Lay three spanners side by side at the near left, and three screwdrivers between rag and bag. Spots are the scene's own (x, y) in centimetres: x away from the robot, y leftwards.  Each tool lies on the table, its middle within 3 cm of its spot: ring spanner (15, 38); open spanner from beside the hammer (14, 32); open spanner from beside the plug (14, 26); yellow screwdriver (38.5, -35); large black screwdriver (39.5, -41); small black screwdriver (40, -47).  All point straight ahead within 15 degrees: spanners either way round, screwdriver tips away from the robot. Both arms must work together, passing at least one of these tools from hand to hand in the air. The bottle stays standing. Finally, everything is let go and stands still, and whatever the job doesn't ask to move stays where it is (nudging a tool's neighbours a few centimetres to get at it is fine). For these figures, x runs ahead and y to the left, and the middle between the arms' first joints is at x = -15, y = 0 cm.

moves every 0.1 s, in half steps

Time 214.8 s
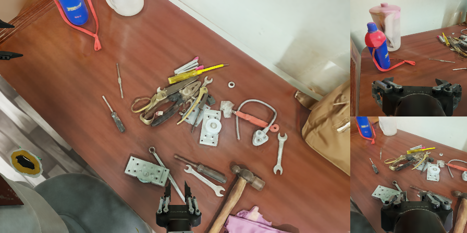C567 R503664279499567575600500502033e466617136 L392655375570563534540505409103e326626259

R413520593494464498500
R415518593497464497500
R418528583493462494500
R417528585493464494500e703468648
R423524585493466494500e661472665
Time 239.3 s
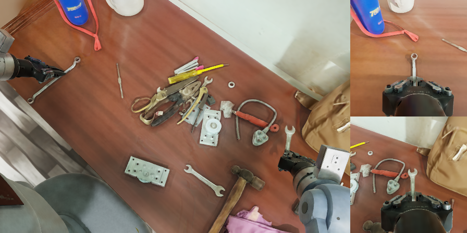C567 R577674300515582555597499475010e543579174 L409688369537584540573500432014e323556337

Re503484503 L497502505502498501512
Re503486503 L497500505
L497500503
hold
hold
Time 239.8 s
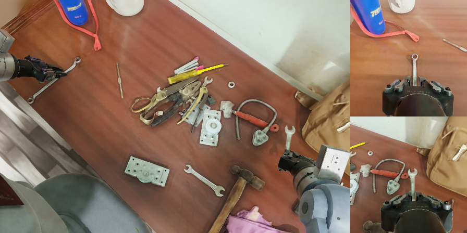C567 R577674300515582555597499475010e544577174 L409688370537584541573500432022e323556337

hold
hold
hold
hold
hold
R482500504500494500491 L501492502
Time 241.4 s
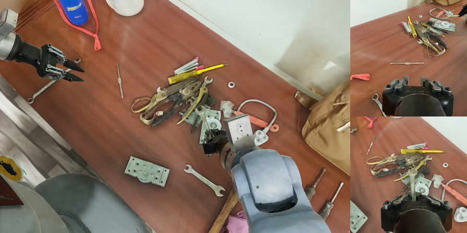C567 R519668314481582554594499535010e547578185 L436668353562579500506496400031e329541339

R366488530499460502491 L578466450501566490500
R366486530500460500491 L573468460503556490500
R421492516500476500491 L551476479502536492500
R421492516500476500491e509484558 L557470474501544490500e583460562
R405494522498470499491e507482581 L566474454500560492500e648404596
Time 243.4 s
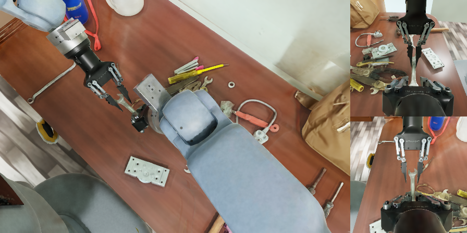C567 R472664324457582538566499575010e549570220 L470666327552572453432501427031e366546359

Re498474514 L504498501
Re499468518 L506496500
L504498499500500500468
L500500500500500500468
L500502500500500500480
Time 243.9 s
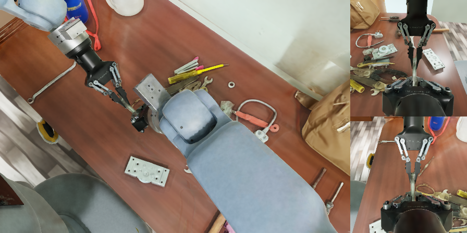C567 R472664324458582538566499575010e549567221 L471665327552572453432501426012e366546360

Re499478512 L500502500500500500488
R499500502500502500519e498472516 L498500501500500500488
R499498502501500498519 L499500502500500500488
R500498500500500500516
R499500498498500499505
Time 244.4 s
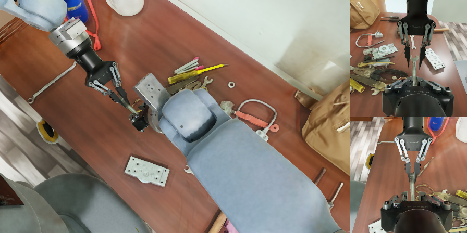C567 R472663325458582538566499575027e549564223 L471665328552572453432501426012e366546360

R503492495 L498500499
R508482494 L498502499
R522464481 L496504501500498500490
R530450473e503448457 L493508504
R556472455501498502500e504458433 L476512506500480500490
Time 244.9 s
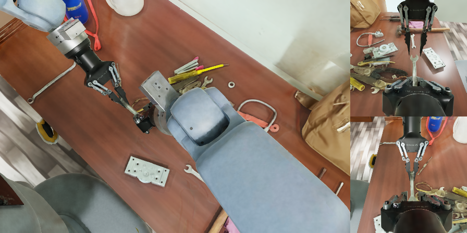C567 R477656320457582538565499576028e550558215 L470666329554572456435502424012e363547358

R574500439503496503500 L462514509500462500490
R595528424501500502500 L440516498498446501490
R597534423503498505500 L434514499498438499490
R604540420501498504500 L429514493496436499490
R608540421501498502500e488532408 L433512494496434499490
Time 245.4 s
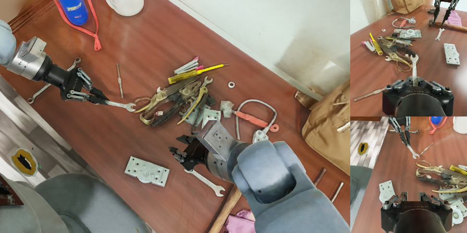C567 R500663300453580538561499579028e549557192 L453672335568573490483502401012e333557345

R606538423503498505500e485538415 L435510495497434497490e358596373
R603538424503500505500 L437510496497434497490e382590367
R605538427503500503500 L434512499497432497490
R603538426503500505500 L435514495496434499490
R588536435499500502500 L434518493496434499490
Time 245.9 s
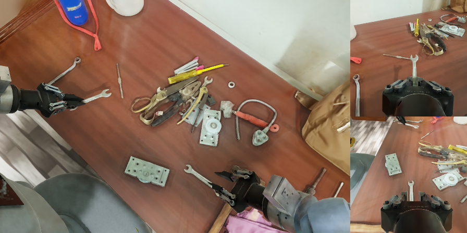C567 R525672280448576538558499582028e546563178 L433676338561572533545503411012e309576316

R574530447500500500500e493522481 L438516498497436497490
R548516469e495522486 L451524497497450497490
R534510482 L463530500499462498490e488566406
R514502495 L475542502499478498490e497548433
R506500500 L484548500498492499490
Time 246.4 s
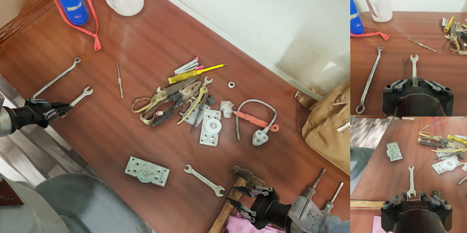C567 R533676274448576538558499582028e545566175 L421684337548572551573500432012e304591295

L491536504
L497524503
L499510502500500500514
L499504502500500500512
L502500501501500498510
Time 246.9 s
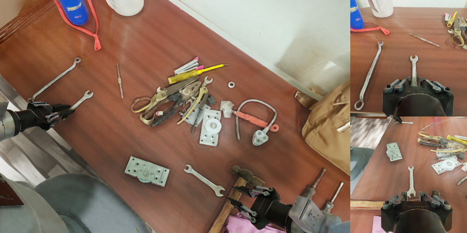C567 R534675274448576538558499582028e545566175 L420689338547572551573501432020e305594293

hold
hold
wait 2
R493504504 L502494501
R485508510 L503488503
R464520519499498502500 L508468508
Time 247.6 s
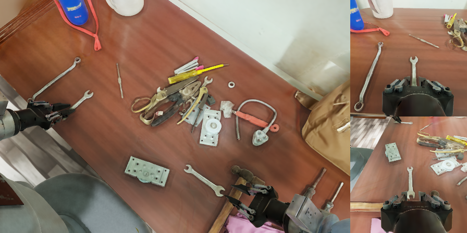C567 R532676276448576539558498581028e545567176 L421687338547572551573500432023e305593294

R449530528 L511454513
R448536525 L523442523
R455538521 L529438531
R470538513 L530446529e503510503
R482536506e502526515 L523458523e503512497
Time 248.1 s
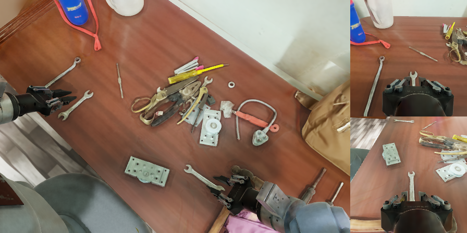C567 R523685282447576538558499582028e547570183 L425676343547572551573500432023e305592297

R494528500e500522506 L511480511
R496516501 L507488506
R498506501500500500472 L501496502
R499504502500498500472 L501496502
R500504500500500500483
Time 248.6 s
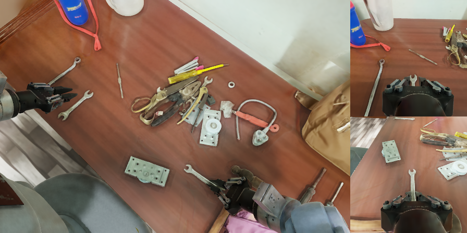C567 R522688282447576538557499582011e547573184 L426674344547572551573500432023e305592296

R498504499500500500490
R499500498500500500490
R499496498500500500490
R499484498
R498472499
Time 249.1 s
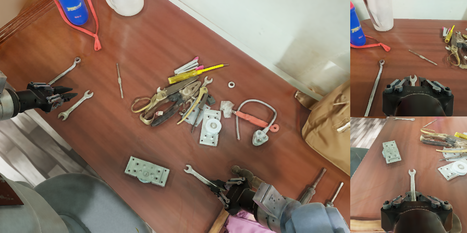C567 R522687281447576538558499582011e547572183 L426674344548572551573500432023e305592297

R499448502
R499428504
R500436506
R497454505
R496478501
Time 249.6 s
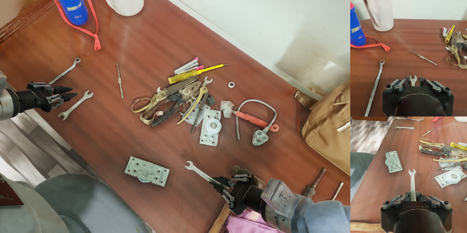C567 R522674281447576538558499582011e546568177 L426674344548572551573500432023e305592297

R499490504e498508493
hold
hold
hold
hold
R492498506 L507496498500508500500
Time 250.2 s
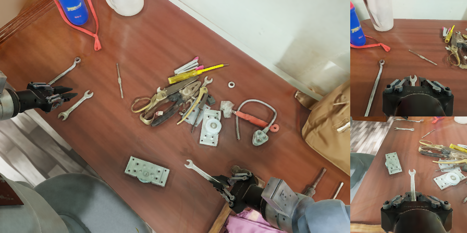C567 R522673282447576538558499582011e545568177 L427673344548572551572500431023e305591298

R482496514 L516494496500518500500
R457490536500502500490 L531486492501538502510
R438486554 L540480488501554502510
R418480565502502501490 L546478492502564501506
R415478570e508522533 L545480494501566502500
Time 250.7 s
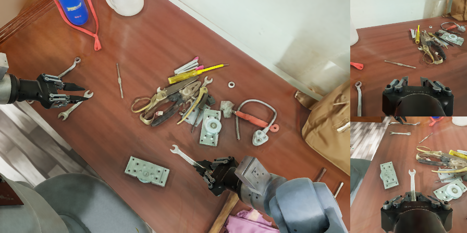C567 R510671293449576540561499579011e547570182 L439668340566571524535499406031e308576314

R409478569501502502490e509528538 L542480499503564503500e521468551
R409480571503504503490 L545476502504564501500e532474565
R410482567 L547476504504564501500
R409480569502502501490 L552474506504564499500
R414480566e503536559 L553474504504564499500
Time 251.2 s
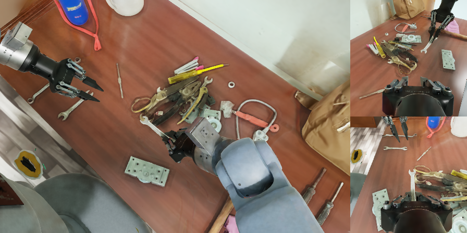C567 R491667309451576542564499577011e549574194 L452663335569571485480499402031e318566332

R415480562501502502490e500540560 L550476505504566501500
R429484556 L548482505504560501500
R440486546500502500490 L547490504504552501500
R458490534 L538510491501536502500
R465490524 L536522491502520501500
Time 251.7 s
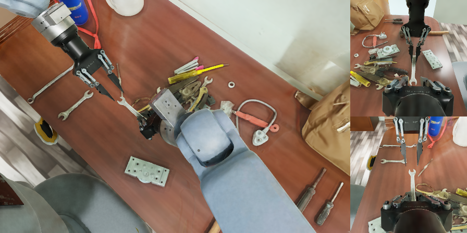C567 R475664322452576543566499575011e549581208 L465658332553571455435501424031e349551355

R482496512 L526534480499508502500
R490496508 L526538480
R495498503 L517530484
R497498503e504482509 L509518490
R497498503e504480507 L504508499
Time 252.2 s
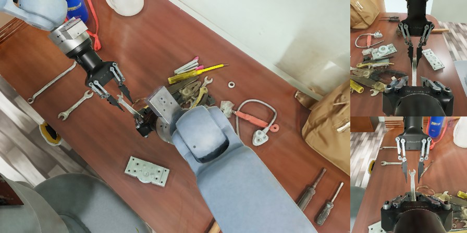C567 R473664323451576543566499575011e549580210 L471665327551572453432500427031e360552359

hold
hold
hold
hold
hold
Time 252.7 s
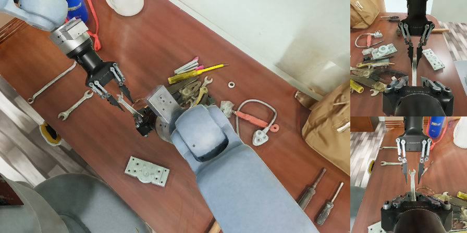C567 R473663324451576543566499575011e549579211 L471665327551572453432500427031e360552359

hold
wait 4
L500502500
L498502499499500498500
Re503482505 L498502499499500498468
Re502478507 L498504501500498500468
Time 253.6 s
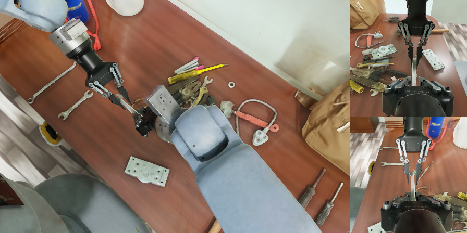C567 R473663324451576544566499575011e549578211 L471665327552571452432500427020e360553359

L499502502500500500479
L498502501500500500490
R501500498500502500519 L498502501500500500490
R501500498500502500519 L498500499500500500490
R501500498500500500515
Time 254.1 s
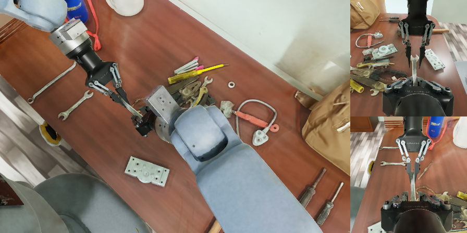C567 R473663324452576544566499575025e550577212 L471666327552571453432500426010e360553359

R500498500500500500505
R503494497 L500500500
R506490493 L500502500
R514478487e504470485 L495504503500498500490
R517466484e504462478 L492506506
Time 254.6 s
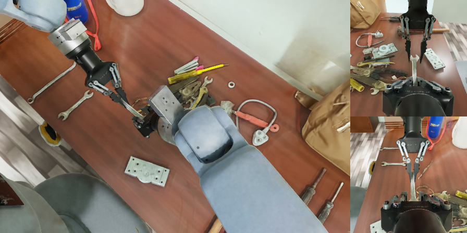C567 R475660322452576544566499575029e550574210 L470666328552571453433500426010e357554358

R520464487500504500500 L472510511500480500490
R520468489499508502500 L454514517500462500490
R520486511497530505500 L428516514498448501490
R522502535492552508500 L421512516498438499490
R513518537489560511500 L418512513498434499490
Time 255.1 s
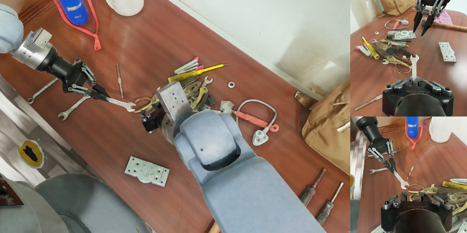C567 R483657326463576553585505552029e550575206 L453671336566572481471501404010e331560343

R511522544489562511500e496536530 L418510511497434497490
R508524546489564511500e493536548 L422508514497434497490
R512524547489564511500 L419512516498432499490
R511524544487564511500 L419512516498434499490
R514524547487566511500 L418516513496434499490
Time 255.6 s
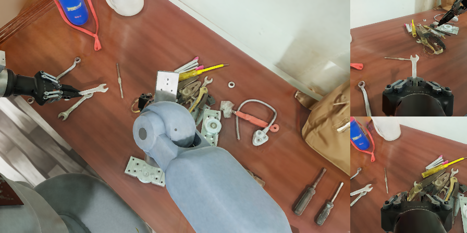C567 R489664337491580559598518491029e547587218 L430675344565572525533502406010e305573310

R514522549489566511500 L417518515498434499490
R518526548489568511500 L420518514499436498490
R519524551489568511500 L437524510499450498490
R519526551489566511500e442560586 L452532510499462498490
R521524551489566511500e437550587 L470540511499480498490
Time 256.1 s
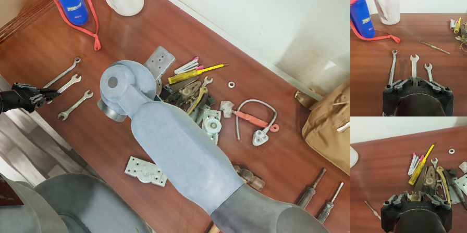C567 R494669347514586549576523439029e537599238 L412681348548572550571501430010e301579291

R519528546486566513500 L484548506498494499490
R520522541489556510500 L492536506
R518520532492546508500 L497524503e503522488
R516514519493532504500e479476548 L501510504502500499515e501516488
R509508513495520503500e494462538 L499504504500498500515
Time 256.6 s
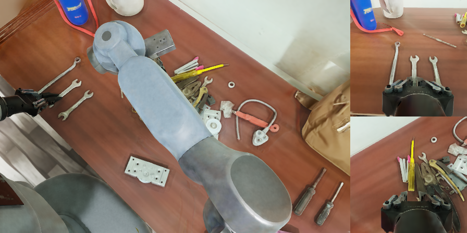C567 R497675355525592531537521409029e524602256 L409689348547572551573501432016e301585289

R512500509499508498500 L501500502500498500512
R505500503
hold
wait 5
R501506502 L501492502
R503510505 L503486503
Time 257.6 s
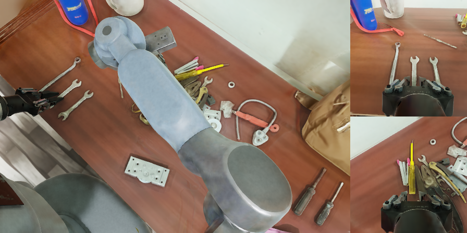C567 R498675356527591530535520408029e524600259 L410688349547572551574501432023e301585289

R508522508e505484505 L508470508
R511534511500498500500e504484507 L511458511
R519536515 L520442524
R513538514500498500500 L527438530
R506538510 L526448528
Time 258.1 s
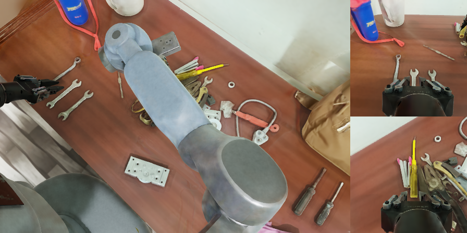C567 R500682359526591531536521409029e523599260 L413678353546573551574500433023e301582291

R505534505 L520464520e501506498
R501524504e496496507 L510482511e500506494
R501514502e500490506 L505490505
R505504503501500498471
R502502501500500500471
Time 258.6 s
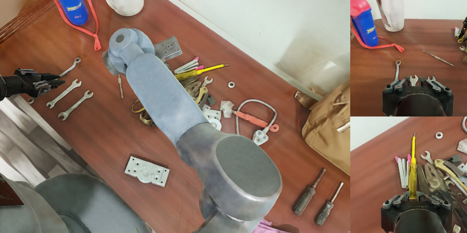C567 R501688360526591531536520409019e522599261 L415674355547572552574501432023e301583291

R498500499500500500482
R500500500500500500482
R500496500500500500482
R500494500
R500482500
R500472500e512474503
R501448502e517462505
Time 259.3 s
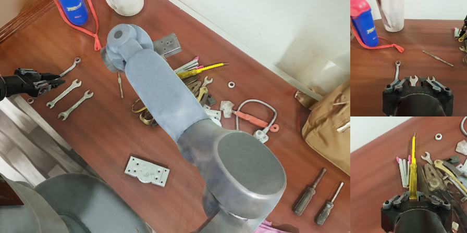C567 R500685360526592530536520409019e523597262 L415674355547572552574501432023e301583291

R503428503
R501438502
R499456504
R502482499
R502492501e506486500
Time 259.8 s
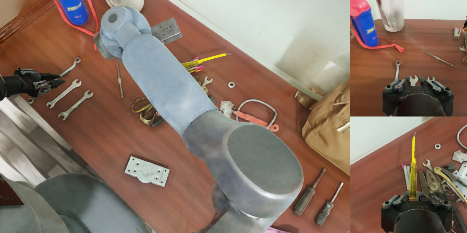C567 R500673360526592531536520409019e525590262 L415674355547572552574501432023e301583291

Re504490499
R504496501
hold
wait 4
R508500486502498501490
R516498471502496501490
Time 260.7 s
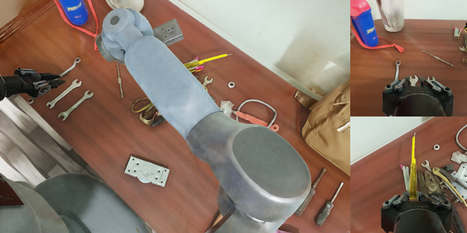C567 R502673358526591531537521409019e528589259 L415674355547572552574501432023e301583291

R534498435500492500490
R543498408500486500490
R555498388498484499490
R550498385498482499490
R548496384500482500490
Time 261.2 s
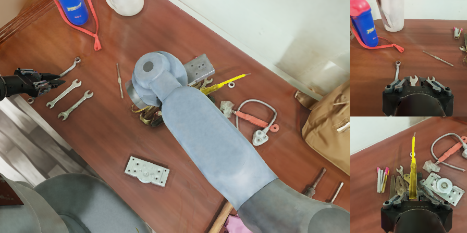C567 R517672334523591534547520414019e543585233 L415674355547572552574501432023e301583291

R550496383499484502490
R550496383499484502490
R551496385500484500490
R552498383500484500490e502484347
R552498383500484500490e486486343
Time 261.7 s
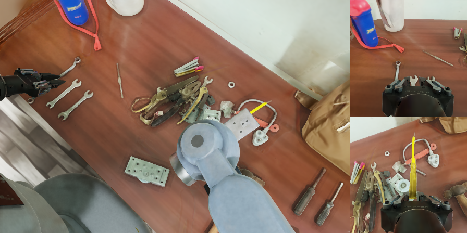C567 R532671304518591537560520422019e548578196 L415674355547572552574501432023e301583291

R559502388499486502490
R565504395499486502490
R580510401498488499490
R587516407498488499490
R595520416498490499490e461484421
